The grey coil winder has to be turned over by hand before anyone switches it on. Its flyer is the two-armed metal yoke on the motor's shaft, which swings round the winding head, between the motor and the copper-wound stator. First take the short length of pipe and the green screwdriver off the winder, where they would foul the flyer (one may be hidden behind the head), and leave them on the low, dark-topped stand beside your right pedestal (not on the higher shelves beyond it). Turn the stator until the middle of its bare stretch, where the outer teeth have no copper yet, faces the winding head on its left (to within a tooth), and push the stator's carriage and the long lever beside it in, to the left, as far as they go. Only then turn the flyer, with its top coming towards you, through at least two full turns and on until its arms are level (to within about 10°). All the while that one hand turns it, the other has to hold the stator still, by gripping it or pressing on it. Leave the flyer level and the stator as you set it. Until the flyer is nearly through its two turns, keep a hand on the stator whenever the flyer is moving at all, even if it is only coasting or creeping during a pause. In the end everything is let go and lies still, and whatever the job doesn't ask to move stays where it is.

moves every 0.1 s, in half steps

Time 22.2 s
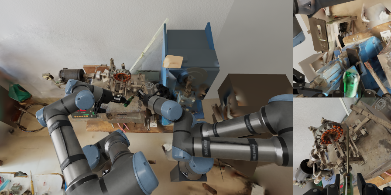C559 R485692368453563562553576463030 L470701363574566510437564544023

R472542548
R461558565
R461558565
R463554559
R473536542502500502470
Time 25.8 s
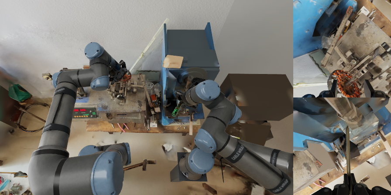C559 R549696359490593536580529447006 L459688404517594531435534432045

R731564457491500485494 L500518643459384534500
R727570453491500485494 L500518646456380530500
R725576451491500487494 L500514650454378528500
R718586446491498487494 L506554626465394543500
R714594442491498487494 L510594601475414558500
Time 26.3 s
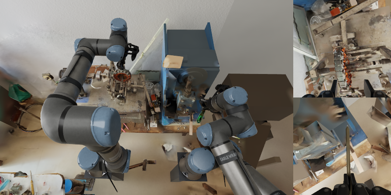C559 R583707353497595531582520446006 L459691426487599509484507401045

R709604437491498487494 L507624562485446563500
R705612433491500489494 L500638530493474563500
R699622429491500489494 L491624513496490547500
R693630426491500491494 L482606503499498532500
R686638422493500491494 L482574499500500520500
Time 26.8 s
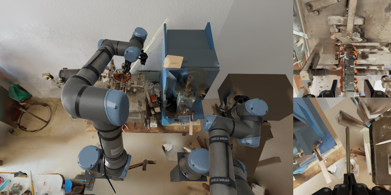C559 R611722345503596528583513446006 L459708431461592500500500400045

R680644419493500491494 L486546499501500510500
R674650415493500493494 L492524501
R667654414495500492494 L496512500
R663658412495500492494 L498506500
R661660412495498492494
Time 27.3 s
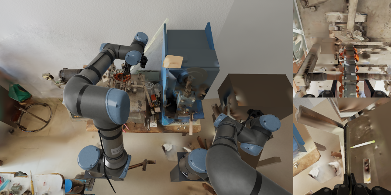C559 R641746332508597524584507445006 L458714431457590500500500400045

R661660412495498492494
R663656412495498492494
R662654416496500494494
R658652419496500494494
R639658428496500494494
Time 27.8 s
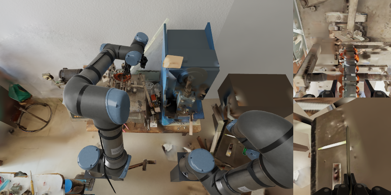C559 R663766321511597522584503446006 L458714431457590500500500400045

R621662438496500494494
R583668457
R548670476
R523662488
R508652495
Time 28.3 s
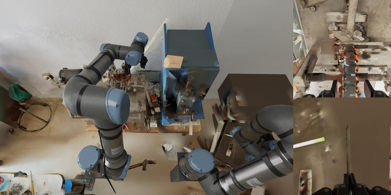C559 R678791314513597520584500446006 L458714431457590500500500400045

R502626500
R500602500
R500578500
R500560500
R498540500
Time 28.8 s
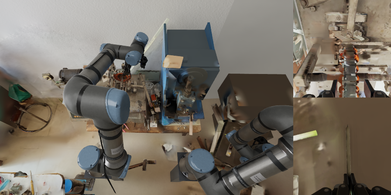C559 R678807314514597520584500446006 L458714431457590500500500400045

R498524500
R498512500500500502521 L500500500500500500460
R498506500500500502521 L500500500500500500460
R500502500500500502521 L500500500500500500460
R498502500500500502521
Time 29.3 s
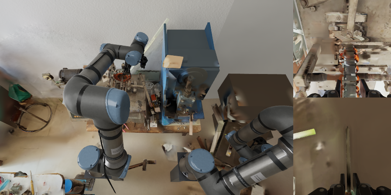C559 R678810314513597520584500446022 L458714431457590500500500400032

R498502500500500500511 L500500500500500500467
L500500498498500500470
L500500498498500500470
L500500498498500500470
hold
